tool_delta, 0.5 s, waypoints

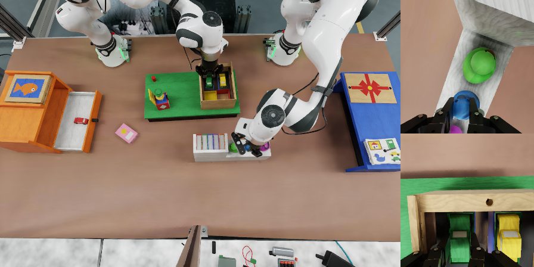R 33 897 607, 0 100 -1, 100 0 5, 31. L 212 902 237, 0 100 0, -36 0 93, 24. Camera 1049, -1 95 32, 100 1 0

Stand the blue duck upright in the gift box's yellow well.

R500500499500501500499 L500500500500500500476
